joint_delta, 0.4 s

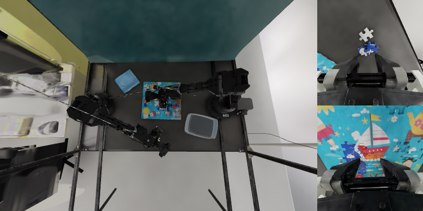R joints -4 26 8 0 56 -2, 35 -30 25, 0 0 -100, 100 -3 0, 51. L joints -29 31 -4 1 65 11, -223 50 34, 2 3 -100, -77 63 1, 35. Camera -156 -10 807, 20 2 -98, 0 -100 -2

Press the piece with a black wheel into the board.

R500500500500500500501 L493509494501483504501
